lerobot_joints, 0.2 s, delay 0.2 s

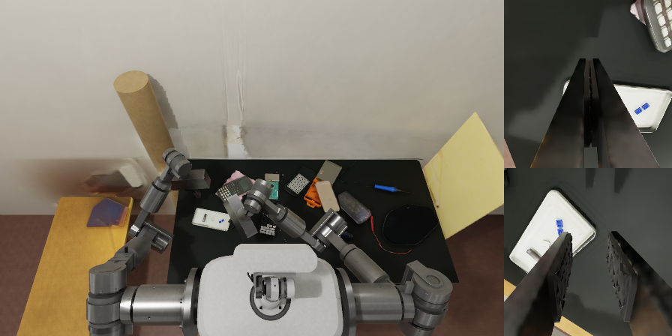R joints 150 -113 -135 -76 32 110 123, 366 110 100, 19 24 -95, -83 -49 -29, 23. L joints -123 -87 122 -102 -34 120 -45, 510 269 88, 0 -18 -98, -3 -98 18, 0. Camera -118 48 1316, 53 -1 -85, -1 -100 1
{"right_j1.pos": 149.7, "right_j2.pos": -112.9, "right_j3.pos": -135.2, "right_j4.pos": -75.7, "right_j5.pos": 32.0, "right_j6.pos": 109.9, "right_j7.pos": 122.9, "right_grip.pos": 25, "left_j1.pos": -123.4, "left_j2.pos": -86.9, "left_j3.pos": 121.9, "left_j4.pos": -101.5, "left_j5.pos": -33.6, "left_j6.pos": 119.6, "left_j7.pos": -45.1, "left_grip.pos": 0}

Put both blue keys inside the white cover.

{"right_j1.pos": 149.9, "right_j2.pos": -112.8, "right_j3.pos": -134.6, "right_j4.pos": -77.2, "right_j5.pos": 32.5, "right_j6.pos": 112.2, "right_j7.pos": 123.4, "right_grip.pos": 25, "left_j1.pos": -123.4, "left_j2.pos": -86.9, "left_j3.pos": 121.9, "left_j4.pos": -101.5, "left_j5.pos": -33.6, "left_j6.pos": 119.6, "left_j7.pos": -45.1, "left_grip.pos": 0}
